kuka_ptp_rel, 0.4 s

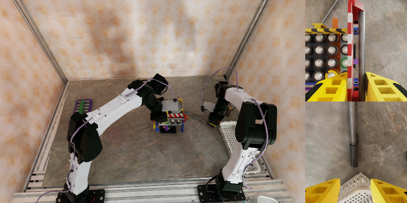R joints -8 109 79 -59 5 -59, 347 -366 72, 1 -8 -100, 77 -63 6, 38. L joints -42 117 112 -62 21 45, 298 -75 192, 1 -51 -86, -100 6 -5, 20. Camera -119 16 833, 62 -4 -78, -5 -100 2

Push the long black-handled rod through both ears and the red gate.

R: PTP_REL {A1 -0.11, A2 0.96, A3 -0.93, A4 0.84, A5 0.09, A6 0.07}
R: GRIP(39.1)
L: GRIP(0.0)
